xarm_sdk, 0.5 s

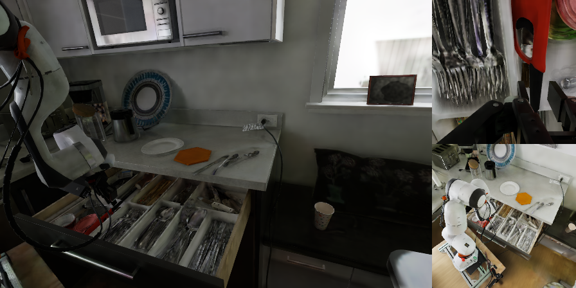R 405 176 -76, 20 1 -98, -10 100 -1, 27. Camera 75 -598 448, 75 53 -38, 56 -83 -6
arm.set_servo_cartesian([405.4, 176.0, -75.6, -179.2, 11.7, -174.4])
arm.set_gripper_position(255)

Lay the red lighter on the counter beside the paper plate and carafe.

arm.set_servo_cartesian([416.5, 181.8, -112.0, -179.9, 11.9, -174.5])
arm.set_gripper_position(252)
